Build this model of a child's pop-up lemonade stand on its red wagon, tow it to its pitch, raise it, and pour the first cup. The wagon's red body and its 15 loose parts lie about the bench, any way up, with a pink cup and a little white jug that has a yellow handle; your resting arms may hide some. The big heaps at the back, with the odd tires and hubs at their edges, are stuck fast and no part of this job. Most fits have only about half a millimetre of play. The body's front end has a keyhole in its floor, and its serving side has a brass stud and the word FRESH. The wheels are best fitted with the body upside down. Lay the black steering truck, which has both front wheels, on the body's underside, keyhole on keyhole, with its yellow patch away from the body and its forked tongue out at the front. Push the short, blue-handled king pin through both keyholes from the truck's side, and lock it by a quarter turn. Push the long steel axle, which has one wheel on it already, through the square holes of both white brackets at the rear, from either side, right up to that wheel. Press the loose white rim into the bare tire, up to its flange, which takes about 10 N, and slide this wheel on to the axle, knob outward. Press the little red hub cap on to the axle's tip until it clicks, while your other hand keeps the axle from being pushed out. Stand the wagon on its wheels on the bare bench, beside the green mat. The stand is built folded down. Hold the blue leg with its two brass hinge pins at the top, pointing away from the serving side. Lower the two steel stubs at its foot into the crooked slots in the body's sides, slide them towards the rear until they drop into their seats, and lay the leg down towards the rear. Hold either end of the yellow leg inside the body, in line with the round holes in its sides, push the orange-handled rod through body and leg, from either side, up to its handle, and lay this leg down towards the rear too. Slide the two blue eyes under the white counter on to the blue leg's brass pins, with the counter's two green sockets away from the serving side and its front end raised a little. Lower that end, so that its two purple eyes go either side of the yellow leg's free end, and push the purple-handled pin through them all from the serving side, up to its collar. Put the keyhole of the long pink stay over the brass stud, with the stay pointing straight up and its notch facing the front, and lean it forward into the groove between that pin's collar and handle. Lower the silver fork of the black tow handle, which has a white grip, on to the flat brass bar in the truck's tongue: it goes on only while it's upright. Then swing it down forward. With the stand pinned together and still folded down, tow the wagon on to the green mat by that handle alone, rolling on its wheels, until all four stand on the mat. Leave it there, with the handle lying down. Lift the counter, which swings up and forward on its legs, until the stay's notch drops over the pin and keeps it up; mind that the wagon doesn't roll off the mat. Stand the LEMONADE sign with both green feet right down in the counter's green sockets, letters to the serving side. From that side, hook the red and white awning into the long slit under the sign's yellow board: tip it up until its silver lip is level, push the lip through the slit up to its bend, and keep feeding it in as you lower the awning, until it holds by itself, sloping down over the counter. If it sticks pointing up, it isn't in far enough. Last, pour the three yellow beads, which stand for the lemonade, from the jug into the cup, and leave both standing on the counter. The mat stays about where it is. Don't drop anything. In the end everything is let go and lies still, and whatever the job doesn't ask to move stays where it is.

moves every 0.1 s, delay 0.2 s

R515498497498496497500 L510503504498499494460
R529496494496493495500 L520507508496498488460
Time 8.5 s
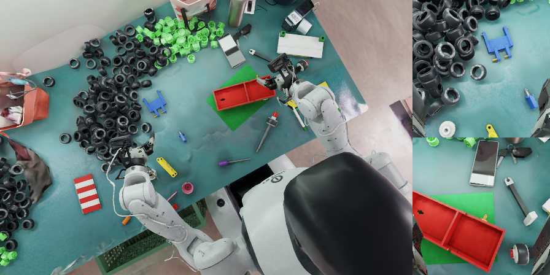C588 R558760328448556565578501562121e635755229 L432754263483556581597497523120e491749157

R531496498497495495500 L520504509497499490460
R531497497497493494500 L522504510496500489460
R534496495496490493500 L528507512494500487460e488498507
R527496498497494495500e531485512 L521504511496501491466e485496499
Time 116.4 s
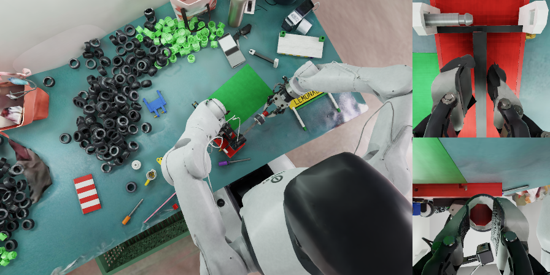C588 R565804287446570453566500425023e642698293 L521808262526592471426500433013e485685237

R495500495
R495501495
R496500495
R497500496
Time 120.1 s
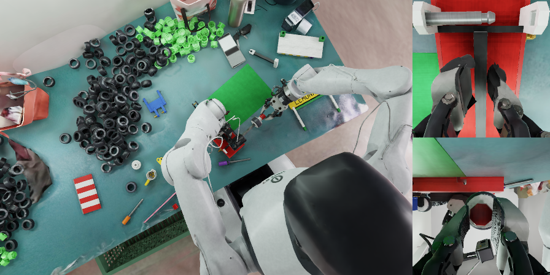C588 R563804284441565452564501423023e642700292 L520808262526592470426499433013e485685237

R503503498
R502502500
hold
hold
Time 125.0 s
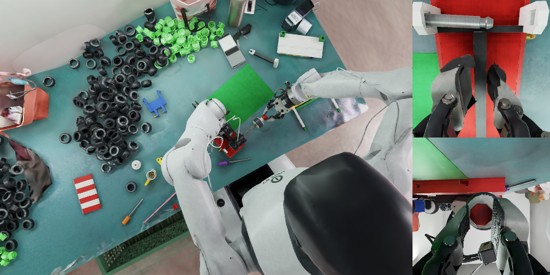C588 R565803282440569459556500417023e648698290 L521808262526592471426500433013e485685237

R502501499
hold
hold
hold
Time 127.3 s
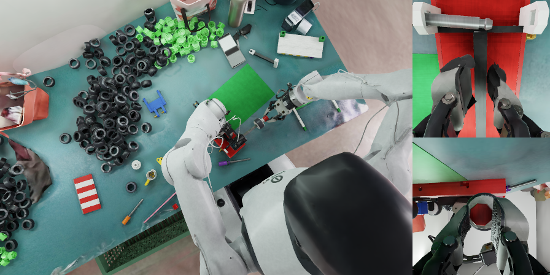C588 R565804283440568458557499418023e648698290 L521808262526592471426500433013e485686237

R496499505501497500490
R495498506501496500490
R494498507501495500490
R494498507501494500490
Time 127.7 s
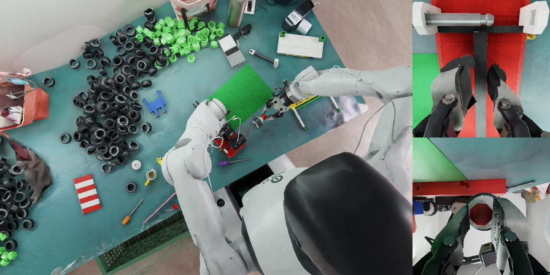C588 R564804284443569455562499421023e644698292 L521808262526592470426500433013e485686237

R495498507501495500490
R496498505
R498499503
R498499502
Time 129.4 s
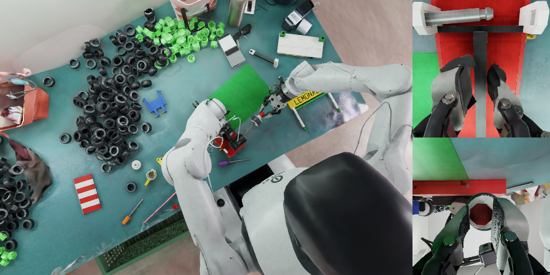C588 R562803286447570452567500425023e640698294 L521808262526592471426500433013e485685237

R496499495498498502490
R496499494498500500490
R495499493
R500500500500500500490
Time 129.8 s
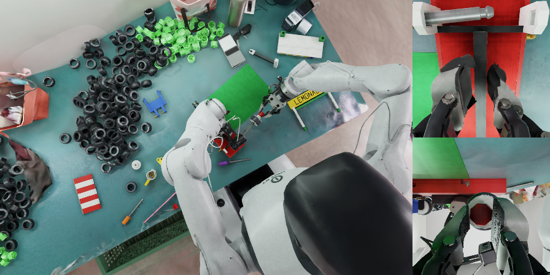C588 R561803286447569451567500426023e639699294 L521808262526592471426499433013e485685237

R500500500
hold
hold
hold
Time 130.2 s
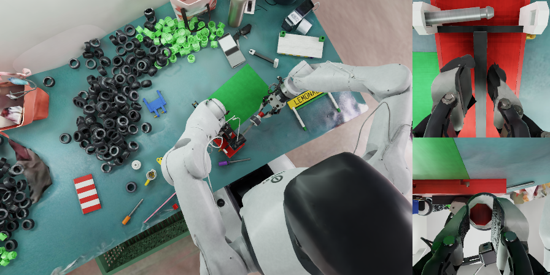C588 R561803286447569451567500426023e639699294 L520808262526592470426499433013e485685237

R501500500
R503500501
R505499498500503499490
R506499496500506499490
R506499495500506499490
R505499495500506499490
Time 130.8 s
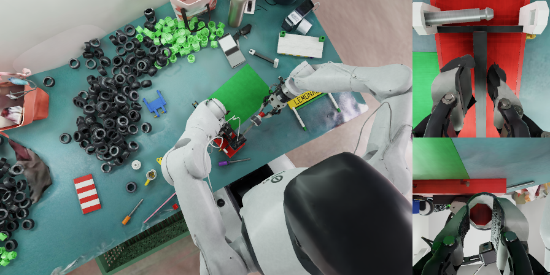C588 R562803285445569453565500424023e641698293 L521808262526592471426500433013e485685237

R505499495500505499490
R505499496500505499490
R504499497500504499490
R503499498
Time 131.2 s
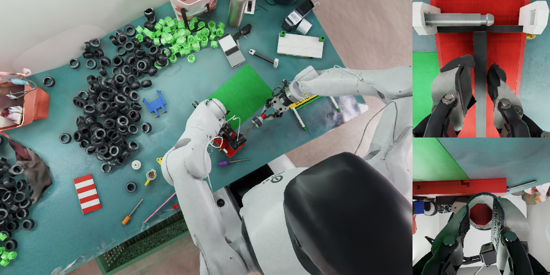C588 R564802284443570458559499419023e646697291 L521808262526592471426500433013e485685237

hold
hold
hold
R499500499
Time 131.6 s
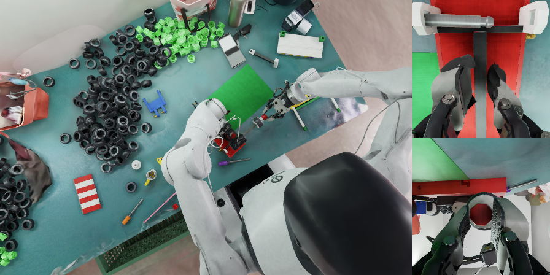C588 R564802283442571459557499418023e647697291 L521808262526592471426500433013e485685237

R498500498
R498500497499499502490
R497498495497498504490
R497498494497498503490
R496499494
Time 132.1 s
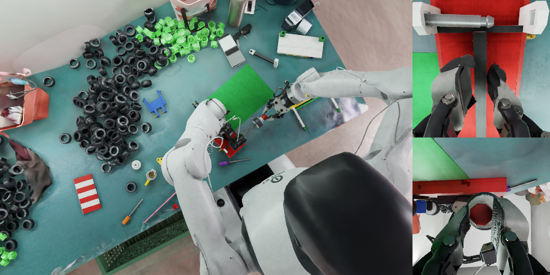C588 R564802283442570458558500418023e647697291 L521808262526592471426500433013e485685237

R496499493
R500500500500500500490
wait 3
R501500500
R503500502
R502503502499499502490
R500506502498499503490
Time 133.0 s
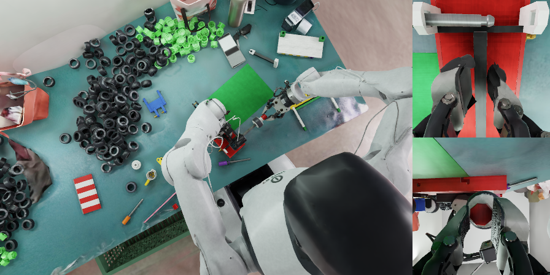C588 R564802283441568457558500419023e646698291 L521808262526592471426500433013e485685237

R500508501498498503490
R500508501499498503490
R501507500
R501505499
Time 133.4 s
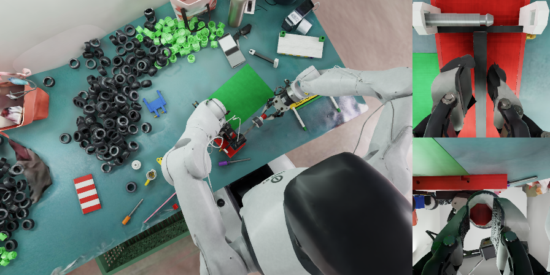C588 R563803284438564454560501420023e645700291 L521808262526592471426500433013e485685237

R501503500
R501502500
R502502499
R502502499
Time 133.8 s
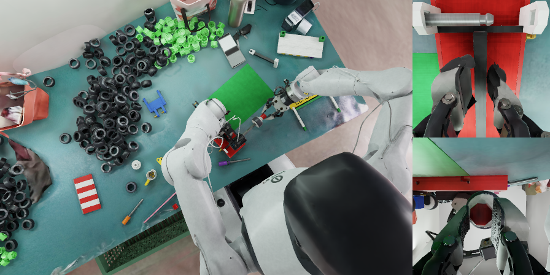C588 R563804284438564454560501420023e644701292 L521808262526592471426500433013e485685237

R501502500
R501502500
R501501499
R501501499
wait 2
R500500499
R498500498
R497500497
R497500496
R496499496499500501490
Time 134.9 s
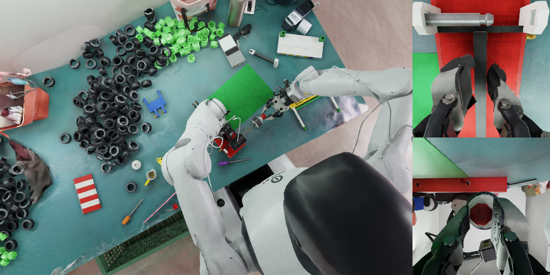C588 R563805284439564454560501420023e644701292 L521808262526592471426500433013e485685237

R495498495
R494498495
R493498495
R491497493498498502490
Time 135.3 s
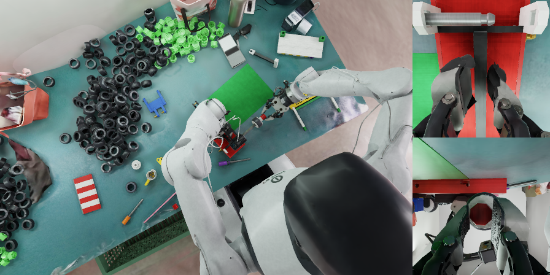C588 R563805283439565455560501420023e643701292 L521808262526592470426499433013e485685237

R500500500500500500490
R500500500
hold
hold
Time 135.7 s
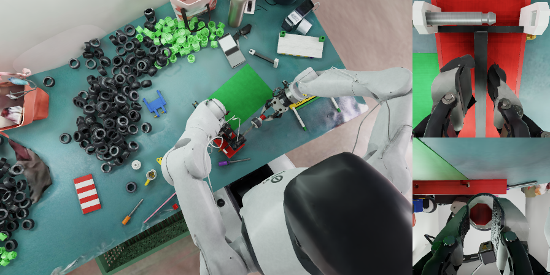C588 R563806283439565455560501420023e643701292 L520808261526592470426499433013e485685237

hold
R501499501
R503499503
R502499503506500505490
R501498503512500509490
R501497501513501510490
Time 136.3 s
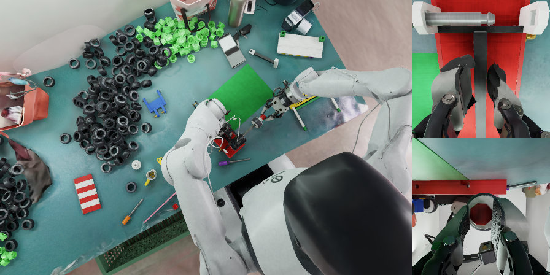C588 R563806284437565457561506421023e645701291 L521808262526592470426499433013e485685237

R501497500513501510490
R501498499513501510490
R501498499513501510490
R502498499513501510490
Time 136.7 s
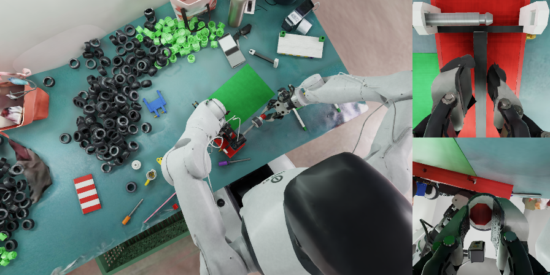C588 R563805285427562471557532424023e651701288 L521808262526592470426500433013e485685237

R502498499513501510490
R502499499513501510490e513508489
R502499499513500510490e511509490
R502499498512501510490
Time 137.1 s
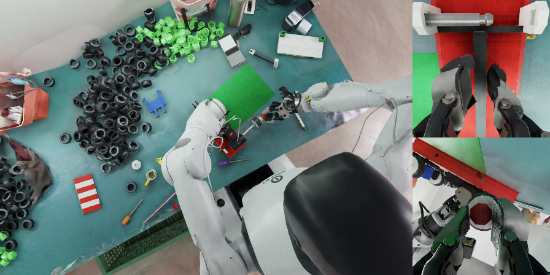C588 R563803285419556482551552432023e655702285 L521808262526592471426500433013e485685237

R502500498513501509490
R502501499507500505490
R502502499
hold
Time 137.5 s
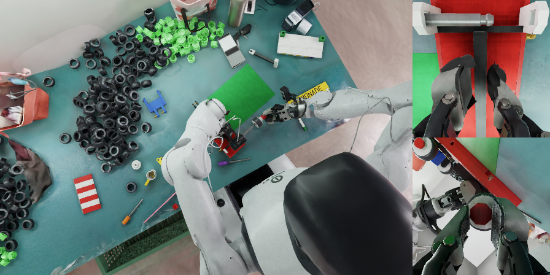C588 R563803285411546493541571443023e657705282 L521808262526592471426500433013e485685237

hold
hold
R499500499501500500490
R497499498502500500490
R496499497
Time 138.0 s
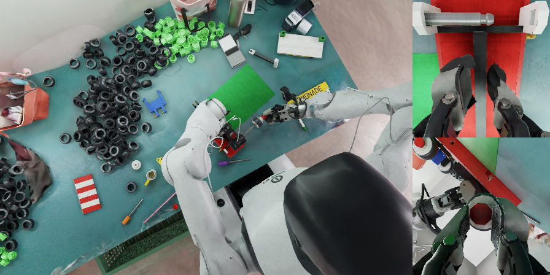C588 R563803285411546493541571444023e657705282 L521808262526592471426500433013e485685237

R497499497
R496499496500498500490
R495499494501497499490
R494499494
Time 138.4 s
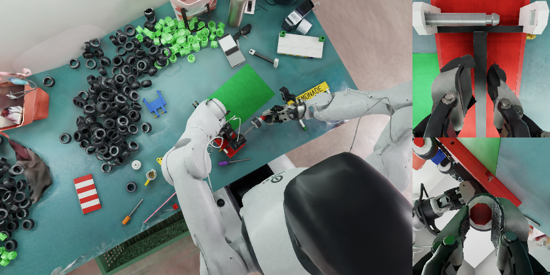C588 R562803284411546493542572444023e657705283 L521808262526592471426500433013e485685237

R494499493
R494500493
R495500494
R495500494501499499490
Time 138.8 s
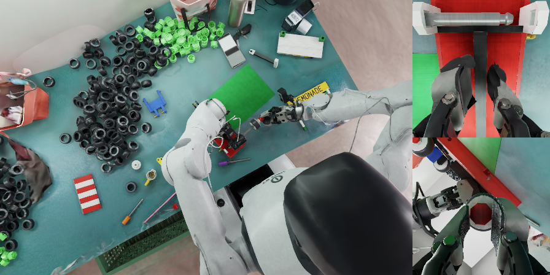C588 R559803282412547492543572446023e656705283 L521808262526592471426500433013e485685237

R495500494
R496499495
R497499496
R497499496501499499490
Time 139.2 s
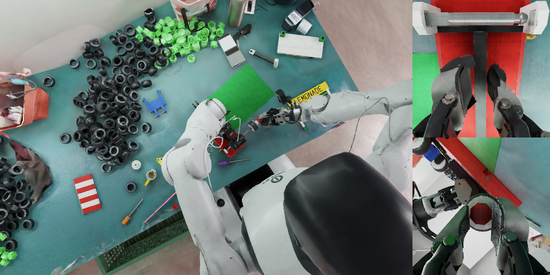C588 R558803281413548492544572447023e656706284 L521808262526592471426500433013e485685237

R497499496
R497500496
R497500495
R497500495501499499490
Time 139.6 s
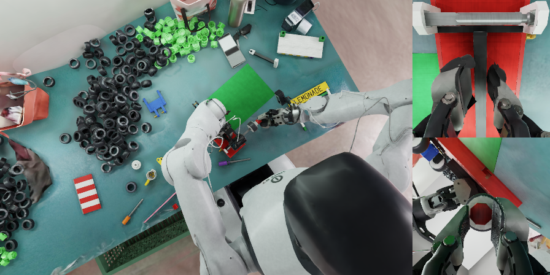C588 R557803280413549492545572448023e655705284 L521808262526592471426500433013e485685237

R496499495
R496499494
R496499495
R496499495
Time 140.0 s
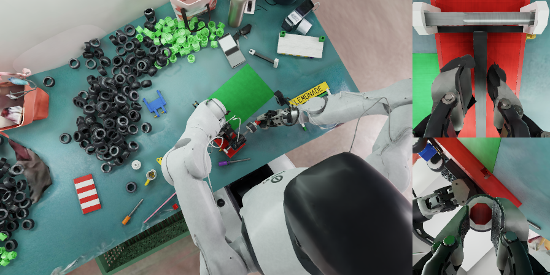C588 R556803279414550493546572448023e655706284 L521808262526592470426500433013e485685237

R496499495
R495499494
R494500493501498498490
R494501493502498498490
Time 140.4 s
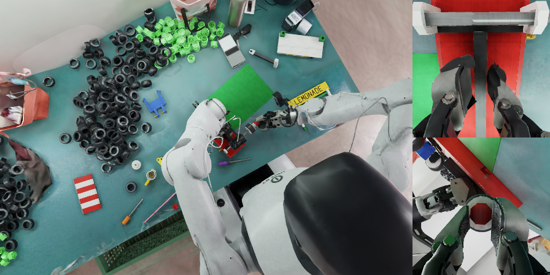C588 R554803278414550493546572448023e654706284 L521808262526592470426500433013e485685237

R494500494
R495498492
R500500500500500500490
R500500500
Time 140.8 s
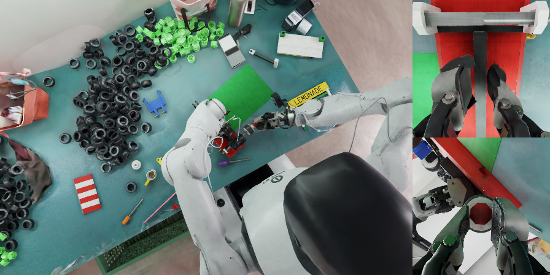C588 R553803277415552494548572450023e653706285 L520808262526592470426499433013e485685237

hold
hold
hold
R500499500499501500490
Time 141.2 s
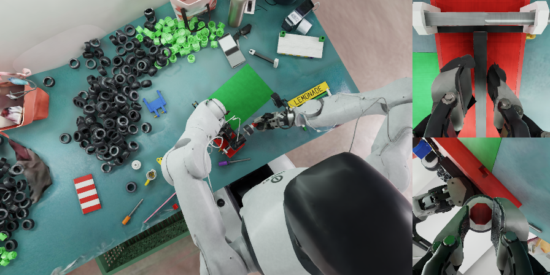C588 R553803277415552493548572450023e653706285 L521808262526592470426499433013e485685237

R500499499497501501490
hold
hold
hold
hold
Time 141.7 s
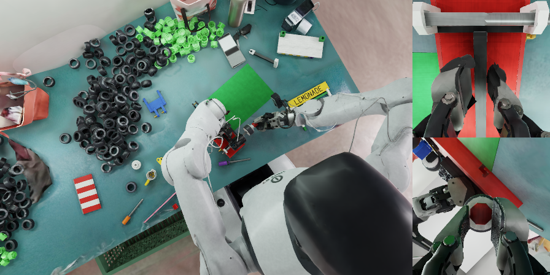C588 R553803277414551493547572448023e653706285 L521808262526592471426499433013e485685237

R498499498
R495500496
R494499494500498500490
R500500500500500500490
R500500500
hold
